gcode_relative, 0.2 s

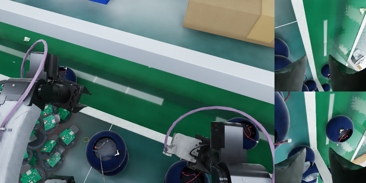R 266 -188 221, 42 9 -90, 91 1 42, 41. L 287 266 241, 49 1 -87, 87 -5 49, 40. Camera 60 -17 809, 48 19 -85, 37 -93 0

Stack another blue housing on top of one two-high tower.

T1 G91 G1 X13.0 Y-9.5 Z-5.3 A-0.2 B-0.2 C-0.6 S41.1
T2 G91 G1 X10.0 Y17.4 Z-6.2 A-0.1 B0.2 C2.8 S40.2
